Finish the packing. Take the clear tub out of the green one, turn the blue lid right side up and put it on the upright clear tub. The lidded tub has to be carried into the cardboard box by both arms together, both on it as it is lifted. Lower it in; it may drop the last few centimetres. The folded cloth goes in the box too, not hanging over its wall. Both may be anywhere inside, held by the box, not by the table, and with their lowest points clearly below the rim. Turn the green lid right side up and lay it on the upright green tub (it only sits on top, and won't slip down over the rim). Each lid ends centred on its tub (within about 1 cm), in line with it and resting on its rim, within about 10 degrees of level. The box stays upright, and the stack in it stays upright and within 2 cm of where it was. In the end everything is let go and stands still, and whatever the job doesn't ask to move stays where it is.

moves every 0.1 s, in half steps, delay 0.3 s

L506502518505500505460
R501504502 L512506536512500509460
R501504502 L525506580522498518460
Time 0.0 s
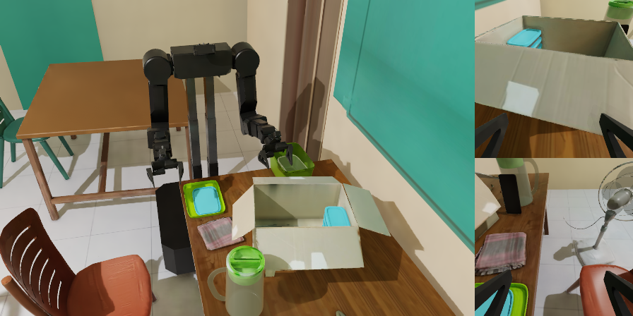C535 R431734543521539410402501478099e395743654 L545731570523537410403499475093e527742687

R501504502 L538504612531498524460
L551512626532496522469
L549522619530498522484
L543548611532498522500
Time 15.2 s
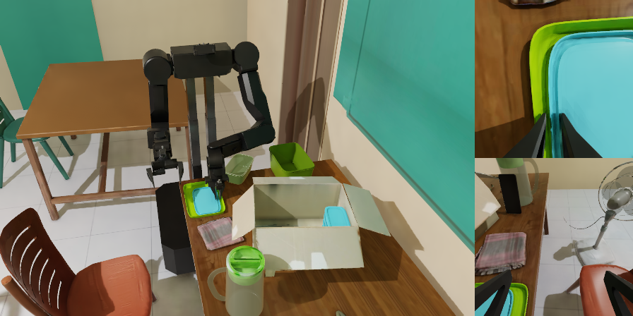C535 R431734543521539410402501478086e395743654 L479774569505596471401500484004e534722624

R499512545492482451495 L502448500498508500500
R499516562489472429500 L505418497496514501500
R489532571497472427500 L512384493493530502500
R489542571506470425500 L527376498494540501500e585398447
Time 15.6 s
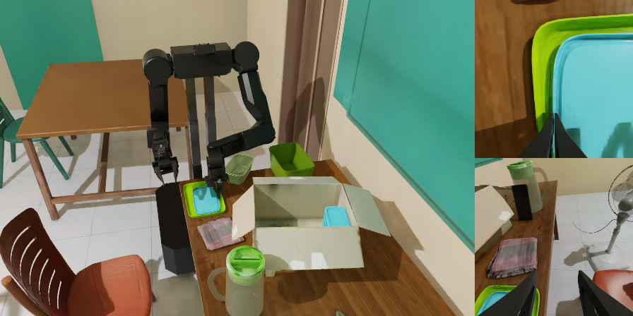C535 R436731547539525411409523467044e392742659 L479772571506597474401502484001e536719621

R499540578523470425500 L531384508494548501500e593394459
R502546583540466431500 L527390507490556500500
R520540587550458446500 L519428515498540501500
R537536585560450457500 L519454513500526502500e548442495
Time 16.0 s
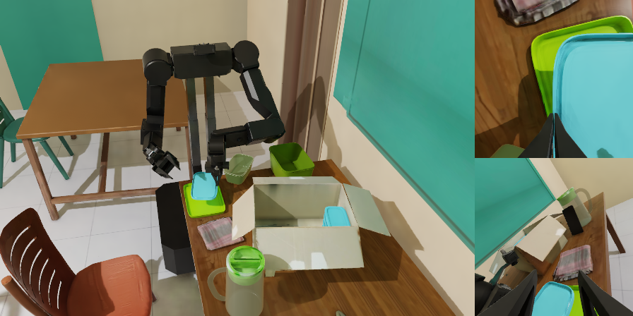C535 R437732562564493424448569450044e384738671 L480751570498596472401501511001e545707614

R547522577562446474500 L511476507500512502500e530450489
R552514573562442484500 L520476493493504496500
R542488554540454489500 L510492502
R529486534522468495500 L508500508
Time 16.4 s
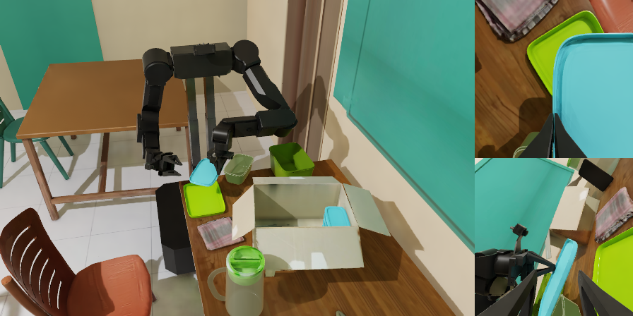C535 R443741577583497445490597479044e376734675 L482742572491596472405500532001e554696611

R517484514510484494500 L508500508e512476495
R510482502499494498500 L509498506e512476495
R504484499 L514490495
R504486499 L508492494
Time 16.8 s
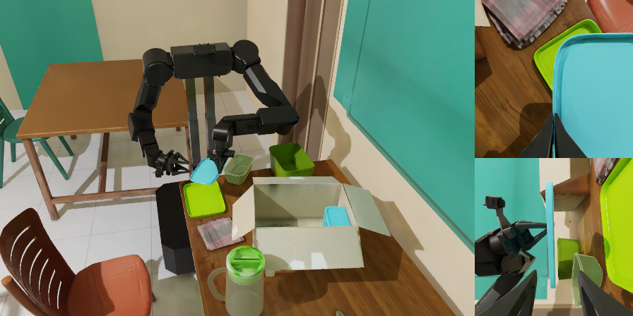C535 R449743586594503466498600501044e369732672 L481742573490596473405499532001e555692610

R504486499
R504486499
R502488500
R500494500
